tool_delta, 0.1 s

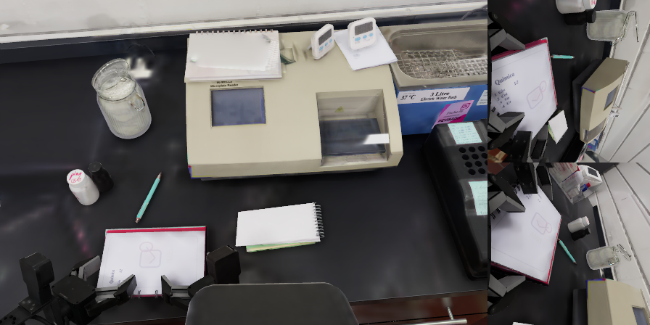R -137 807 282, -62 41 67, 79 29 54, 94. L -265 803 280, 56 40 72, 83 -29 -48, 94. Camera 859, -2 84 55, 100 3 0

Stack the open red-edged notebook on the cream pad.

R525499485502503499496 L522527506497502502496
